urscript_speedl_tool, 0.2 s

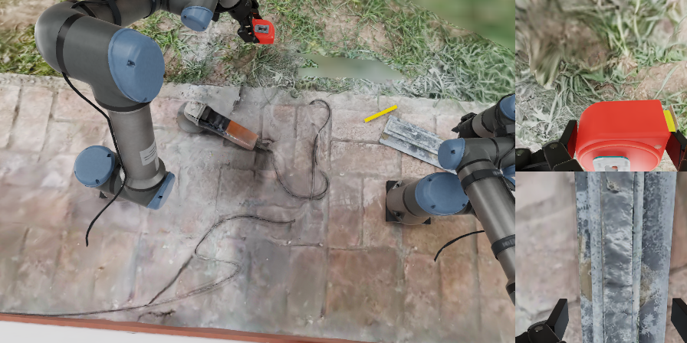R 634 1051 316, 1 100 0, -41 0 -91, 88. L 10 1017 702, 46 89 -5, 15 -3 99, 74. Camera 1122, 1 98 21, 100 -1 0

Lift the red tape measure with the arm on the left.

speedl(in_tool([0.000, 0.000, 0.000, 0.00, 0.00, 0.00]), a=5) # right
rq_move(0) # right
speedl(in_tool([-0.084, 0.007, 0.017, -0.03, -0.13, -0.21]), a=5) # left
rq_move(156) # left
